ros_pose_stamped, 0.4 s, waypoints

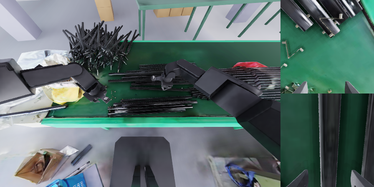R 596 -151 38, -1 0 -100, 100 -4 -1, 45. L 463 261 106, 1 -1 -100, -81 59 -2, 39. Base. Camera 220 25 586, 50 0 -87, 0 -100 0
right_pose: {position: {x: 0.5961, y: -0.1507, z: 0.0376}, orientation: {x: -0.721, y: -0.693, z: 0.001, w: 0.004}}
right_gripper: {position: 0.0452}
left_pose: {position: {x: 0.4627, y: 0.2608, z: 0.1061}, orientation: {x: -0.455, y: 0.891, z: -0.006, w: 0.005}}
left_gripper: {position: 0.0386}
base: {forward: 0.0000, left: 0.0000, turn_left: 0.000}

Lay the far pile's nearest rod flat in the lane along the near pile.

right_pose: {position: {x: 0.5982, y: -0.1511, z: 0.0124}, orientation: {x: -0.720, y: -0.694, z: 0.000, w: 0.003}}
right_gripper: {position: 0.0459}
left_pose: {position: {x: 0.4627, y: 0.2609, z: 0.1060}, orientation: {x: -0.455, y: 0.891, z: -0.006, w: 0.005}}
left_gripper: {position: 0.0399}
